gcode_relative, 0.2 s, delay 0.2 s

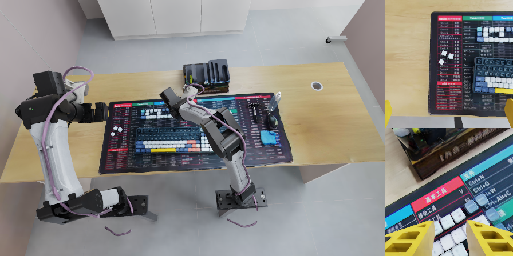R 450 -49 75, 66 -26 -71, -47 -87 -12, 28. L 272 298 321, 49 3 -87, 2 -100 -2, 94. Camera -123 -48 936, 45 -1 -89, -6 -100 -1

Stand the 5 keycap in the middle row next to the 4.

T1 G91 G1 X0.3 Y-29.6 Z-0.3 A0.2 B-0.2 C-5.2 S28.4
